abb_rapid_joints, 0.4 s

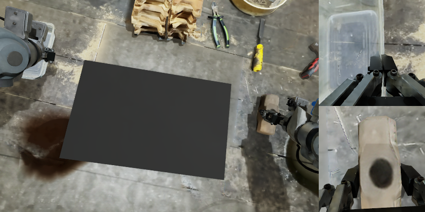R joints -30 43 -45 66 88 -20 20, 505 -362 39, 43 -2 -90, -3 -100 0, 52. L joints 26 -41 44 -69 -87 26 -33, 526 413 76, 42 21 -89, 7 -98 -20, 2. Camera 292 64 699, 22 -6 -97, 20 -97 10
T_ROB_R: MoveAbsJ [-29.6,43.0,-44.6,66.3,87.7,-19.9,19.7], vmax, fine, tool0;
T_ROB_R: g_MoveTo 52.4;
T_ROB_L: MoveAbsJ [25.5,-41.2,44.3,-69.0,-87.3,25.8,-32.5], vmax, fine, tool0;
T_ROB_L: g_MoveTo 1.7;

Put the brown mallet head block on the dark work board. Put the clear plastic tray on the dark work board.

T_ROB_R: MoveAbsJ [-29.6,40.7,-44.1,73.1,89.8,-20.6,24.6], vmax, fine, tool0;
T_ROB_R: g_MoveTo 11.3;
T_ROB_L: MoveAbsJ [27.6,-42.0,44.1,-74.9,-89.3,24.3,-39.7], vmax, fine, tool0;
T_ROB_L: g_MoveTo 0.0;
